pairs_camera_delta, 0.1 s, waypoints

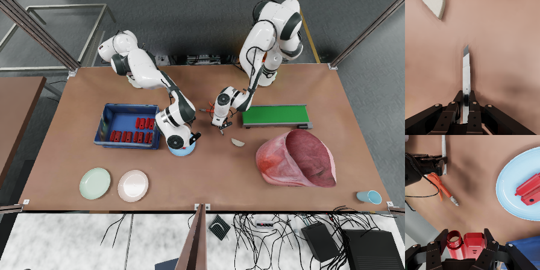R -88 -83 937, 5 -30 95, -70 67 25, 66. L 122 -76 1126, 2 34 94, -91 39 -13, 14. Camera 1056, -2 -34 -94

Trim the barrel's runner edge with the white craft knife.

R: position x=-1 y=-1 z=+0 rotation rx=+0.1 ry=-0.2 rz=-0.1 grip=-40 | L: position x=-2 y=+6 z=+3 rotation rx=-0.1 ry=+0.0 rz=+0.3 grip=-14
